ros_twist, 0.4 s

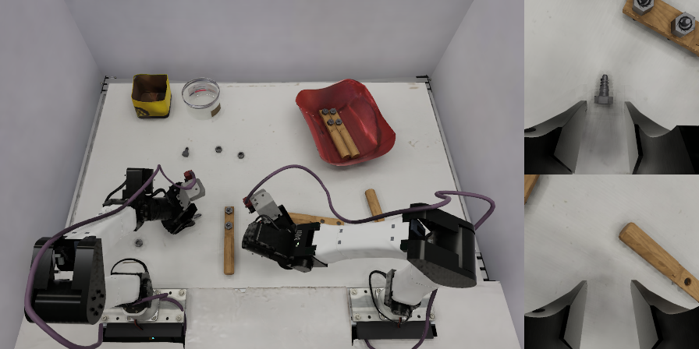R 164 -27 70, 67 18 -72, 48 -85 23, 47. L 233 217 40, 34 -62 -71, -87 -49 0, 42. Camera -164 18 978, 49 0 -87, -1 -100 0

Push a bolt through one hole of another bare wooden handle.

right_twist: {linear: {x: 0.054, y: -0.113, z: -0.001}, angular: {x: -0.30, y: 0.36, z: 0.54}}
right_gripper: {position: 0.048}
left_twist: {linear: {x: 0.000, y: 0.000, z: 0.000}, angular: {x: 0.00, y: 0.00, z: 0.00}}
left_gripper: {position: 0.043}
